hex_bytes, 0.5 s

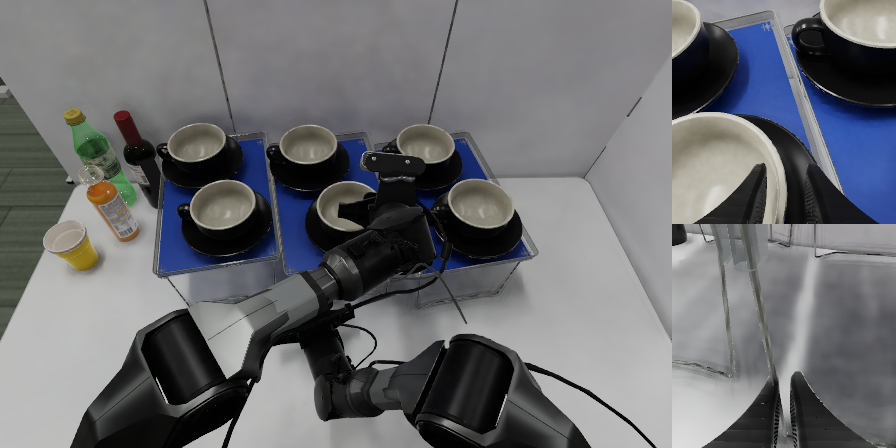R -64 691 368, -32 34 88, 94 0 34, 5. L 72 528 448, -2 63 77, 99 9 -5, 21. Camera 732, 0 79 61, 100 0 0

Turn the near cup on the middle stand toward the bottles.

800800800800800800FFF8038007FF800800800CFF
